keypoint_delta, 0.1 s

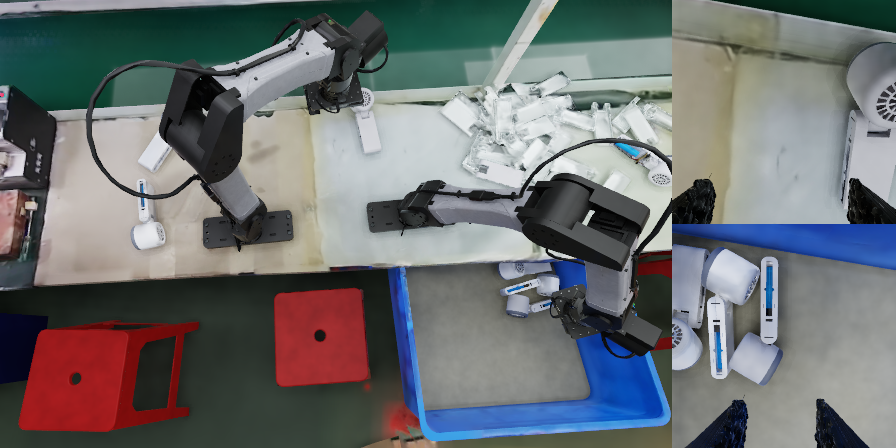R 532 915 53, 29 96 6, 28 -2 -96, 35. L -9 733 479, -6 96 26, 98 0 22, 65. Camera 859, 0 96 28, 100 0 0

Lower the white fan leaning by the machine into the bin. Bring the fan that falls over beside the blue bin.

R483470499495498513503501506 L476503498506501497497500497
